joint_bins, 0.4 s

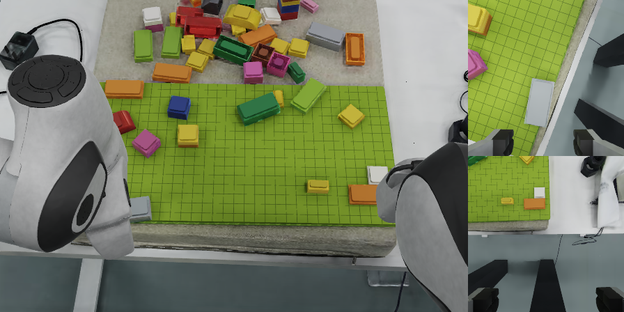R joints -1 -37 1 -159 1 120 45, 325 -249 249, -3 1 -100, -1 -100 -1, 78. L joints -16 0 4 -154 0 154 102, 405 162 93, 0 0 -100, -94 -35 0, 50. Camera 120 -19 786, 46 2 -89, 4 -100 0

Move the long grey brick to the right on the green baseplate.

128 128 128 128 128 128 128 255 127 140 126 133 128 135 144 163
